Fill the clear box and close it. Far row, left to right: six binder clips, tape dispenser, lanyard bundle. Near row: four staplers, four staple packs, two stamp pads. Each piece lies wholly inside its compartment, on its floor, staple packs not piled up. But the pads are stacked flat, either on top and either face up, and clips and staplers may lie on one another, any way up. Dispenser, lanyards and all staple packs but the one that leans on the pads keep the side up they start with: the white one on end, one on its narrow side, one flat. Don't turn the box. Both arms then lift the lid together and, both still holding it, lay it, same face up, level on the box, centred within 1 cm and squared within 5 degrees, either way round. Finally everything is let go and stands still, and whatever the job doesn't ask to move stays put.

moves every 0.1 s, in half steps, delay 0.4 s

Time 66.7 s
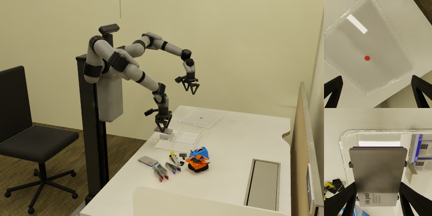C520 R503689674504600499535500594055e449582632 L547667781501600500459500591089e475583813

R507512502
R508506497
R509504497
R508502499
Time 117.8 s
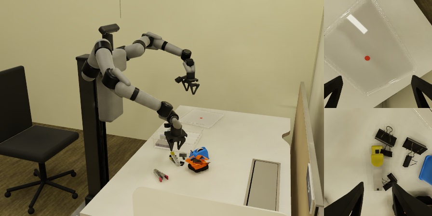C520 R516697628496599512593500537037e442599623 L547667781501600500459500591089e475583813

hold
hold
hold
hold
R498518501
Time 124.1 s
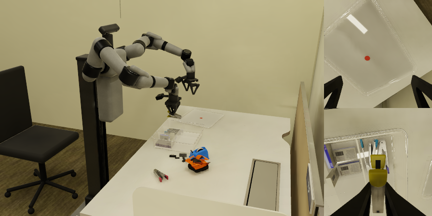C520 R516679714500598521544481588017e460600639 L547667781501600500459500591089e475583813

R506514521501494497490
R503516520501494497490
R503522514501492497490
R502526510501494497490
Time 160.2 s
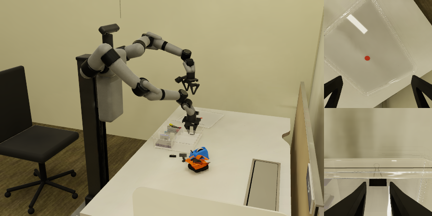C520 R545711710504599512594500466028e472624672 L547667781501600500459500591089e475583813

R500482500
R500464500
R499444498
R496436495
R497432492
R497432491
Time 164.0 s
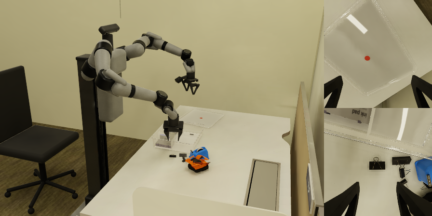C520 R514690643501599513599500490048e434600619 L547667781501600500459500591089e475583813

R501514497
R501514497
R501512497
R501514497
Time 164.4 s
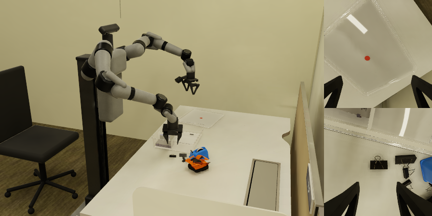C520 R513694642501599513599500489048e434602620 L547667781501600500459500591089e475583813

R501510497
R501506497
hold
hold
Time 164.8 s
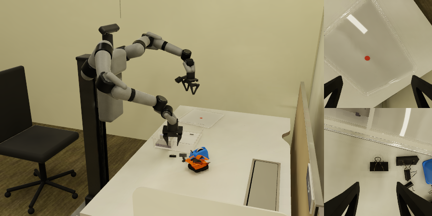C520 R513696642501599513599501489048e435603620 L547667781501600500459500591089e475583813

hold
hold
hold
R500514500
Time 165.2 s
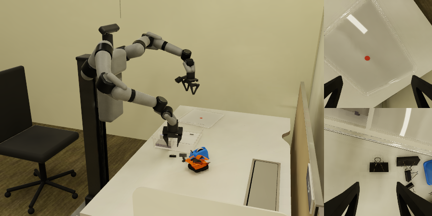C520 R513697642501599513599501489048e435604620 L547667781501600500459500591089e475583813

R502530499
R499546503
R498552505
R500546504
R500538504
R501526504
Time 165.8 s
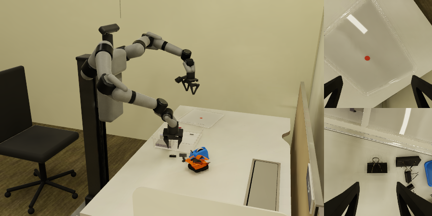C520 R514701641501599512599500489048e436606621 L547667781501600500459500591089e475583813

R501520504
R501512502
R500508500
R500502500500498500480
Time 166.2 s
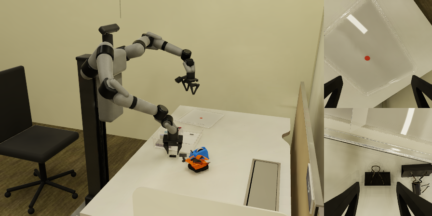C520 R514710642501599513599500489048e438611622 L547667781501600500459500591089e475583813

R500500500500498500480
R500500500500500500489
R499500498500500500494
R499500498500500500494
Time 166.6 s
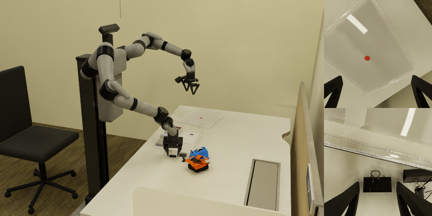C520 R514712642501599513599500489044e438613623 L547667781501600500459500591089e475583813

R499500498500500500494
R499490498500500500504
R499480498
R501462502
R499448503
R496432500
R491428499
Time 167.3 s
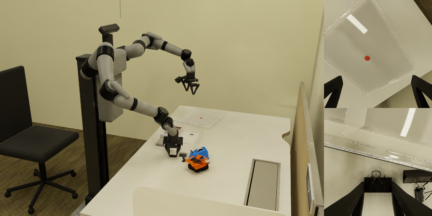C520 R515711642502599513600499490035e438612623 L547667781501600500459500591089e475583813

R492432496
R493440498
R491468499
R490490502
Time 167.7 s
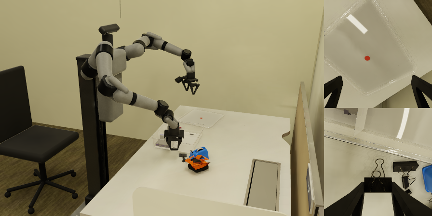C520 R516700642503599513600498491035e437607621 L547667781501600500459500591089e475583813

R488502502
R489504504
R489504504
R489504504
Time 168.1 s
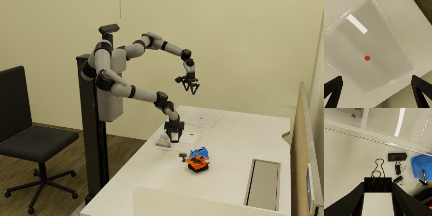C520 R516690641504599512600497491035e435600619 L547667781501600500459500591089e475583813

R492502503
hold
hold
hold
hold
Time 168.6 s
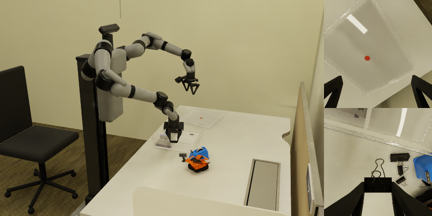C520 R515690642502599513600499491035e435600619 L547667781501600500459500591089e475583813

hold
R510490522498502501500
R518480544496506501500
R531474565496504500500
R537472578496502500500
R535482572496504500500
R534488570496504500500
R533492573494504500500
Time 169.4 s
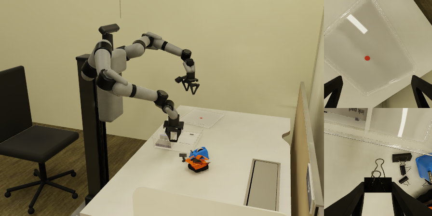C520 R516688647501600510599501486035e438600621 L547667781501600500459500591089e475583813

R535494572494504500500
R538496569493504498500
R538496567493504498500
R536498570493504498500
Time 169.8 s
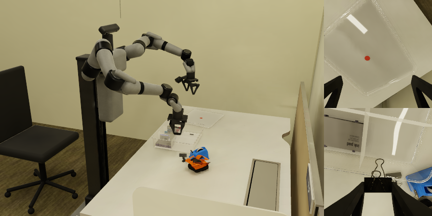C520 R521686659499600508598502482035e445602626 L547667781501600500459500591089e475583813

R536496570493504498500
R534496570493504498500
R534494570493504498500
R537494572495504498500
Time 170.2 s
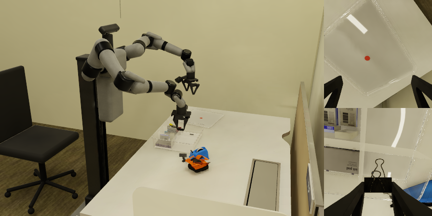C520 R527686674498600503597502477035e457605635 L547667781501600500459500591089e475583813

R537496572495504498500
R535496572493504498500
R533498573494504500500
R529504566496504500500
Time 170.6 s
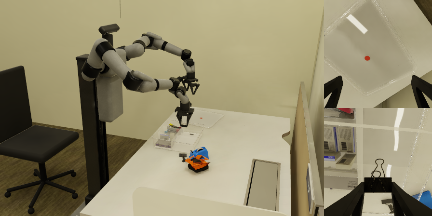C520 R533686687497600499596502472035e466607647 L547667781501600500459500591089e475583813

R524510555497504497500
R516526537497504499500
R513536525496504500500
R511552513
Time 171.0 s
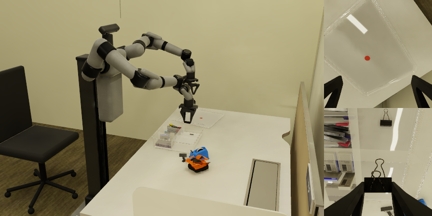C520 R538686700497600495595502468035e472609660 L547667781501600500459500591089e475583813

R510558511
R505540509
R506532504
R511530502
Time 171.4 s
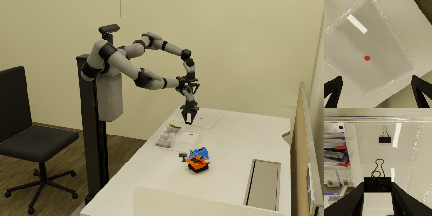C520 R540693704495600493594502465035e474612670 L547667781501600500459500591089e475583813

R508534504
R505528502
R510516503
R510510505
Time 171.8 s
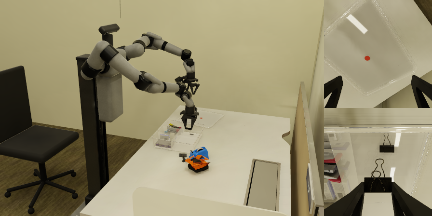C520 R540701705495600493594502465035e474616673 L547667781501600500459500591089e475583813

R510510503
R509510501
R509510501
R509508501
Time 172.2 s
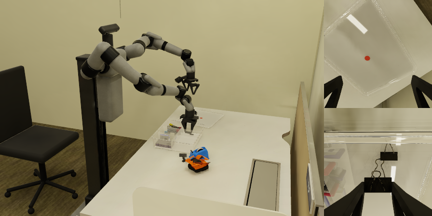C520 R540706705495600493594502465035e474619676 L547667781501600500459500591089e475583813

R508508504
R509508501
R509504501
R509500501
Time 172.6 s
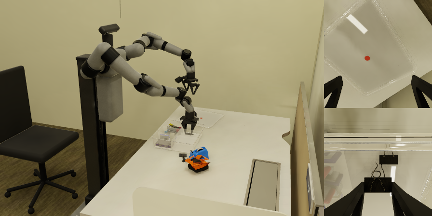C520 R540709705495600493594502465035e474620677 L547667781501600500459500591089e475583813

R509498501
R509498501
R508498499
R508498499
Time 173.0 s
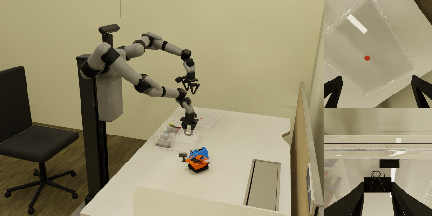C520 R540710705495600493594502465035e474621678 L547667781501600500459500591089e475583813

R506498500
R504498500
hold
hold
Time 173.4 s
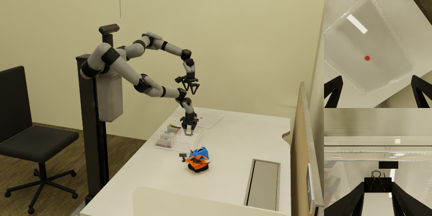C520 R540710705496600493594501465035e474621678 L547667781501600500459500591089e475583813

hold
hold
R500500500499500498514
R500500500499500498506
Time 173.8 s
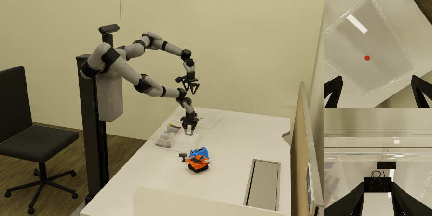C520 R541710705496600493594501465035e474621678 L547667781501600500459500591089e475583813

hold
hold
hold
hold
hold
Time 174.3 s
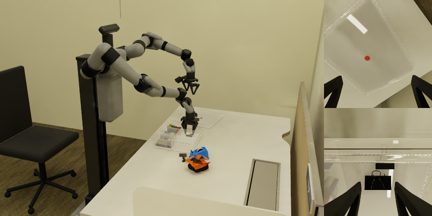C520 R541710705497600493594500466041e474621678 L547667781501600500459500591089e475583813

R499484498
R499466498
R499444496
R500432496
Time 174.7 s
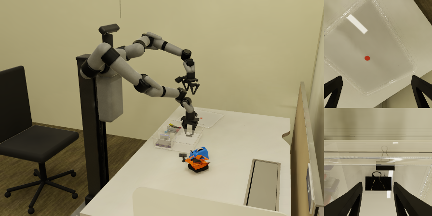C520 R541709706497600493594500466041e474620677 L547667781501600500459500591089e475583813

R501428491
R498430490498496501500
R496444482498492501500
R494456472500488500500
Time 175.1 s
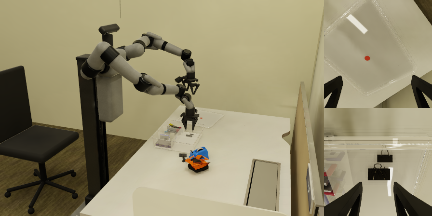C520 R541702707498600493594499466041e474618674 L547667781501600500459500591089e475583813

R492472456501486502500
R490484444499484503500
R487494430498484501500
R486500426500480500500
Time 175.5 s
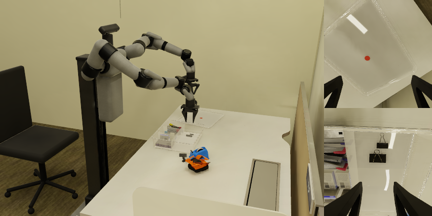C520 R541689706500600493595498470041e474611668 L547667781501600500459500591089e475583813

R485502418500480500500
R486502416497480499500
R487500418497480499500
R486500422499478498500
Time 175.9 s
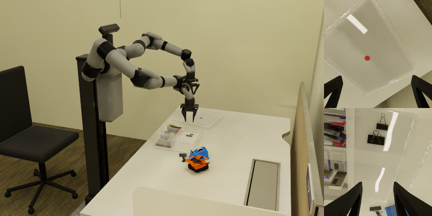C520 R540686696501600494598498482041e471607657 L547667781501600500459500591089e475583813

R487500419499478496500
R487500418499478496500
R487500419497480499500
R489498419497480497500
